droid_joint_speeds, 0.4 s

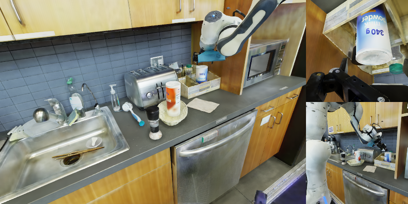R joints 2 12 -10 -118 -57 158 78, 694 -118 219, 52 -42 -75, 61 79 -1, 87. Camera -13 612 450, 81 -38 -44, -47 -88 -10

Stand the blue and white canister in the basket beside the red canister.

[0.02, 0.00, -0.02, 0.00, 0.01, 0.01, -0.01, 0.00]
